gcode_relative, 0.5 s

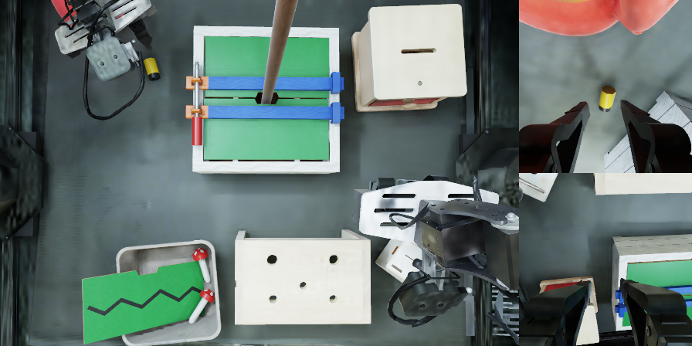R -4 -178 211, 18 8 -98, 1 100 9, 30. L 226 198 53, -21 -22 -95, 44 -89 11, 35. Camera -2 3 701, 3 -3 -100, 0 -100 3

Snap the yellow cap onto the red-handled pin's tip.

T1 G91 G1 X0.0 Y0.0 Z0.0 A0.0 B0.0 C0.0 S29.9
T2 G91 G1 X-3.6 Y-4.6 Z-17.8 A0.6 B1.7 C-0.2 S36.1
